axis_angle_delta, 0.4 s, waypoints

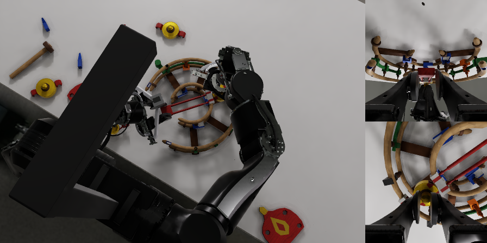R 363 -25 87, 1 -1 -100, -22 98 -1, 16. L 239 74 80, 58 -45 -68, 61 79 0, 27. Camera 38 -107 1193, 18 11 -98, 53 -85 0

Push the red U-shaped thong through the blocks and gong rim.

right position: 0.0 0.0 -0.1; rotation: 0.07 -0.97 -0.23 0.1; gripper: 0.0
left position: 0.4 -0.2 -0.3; rotation: -0.12 -0.10 0.99 0.4; gripper: 0.0
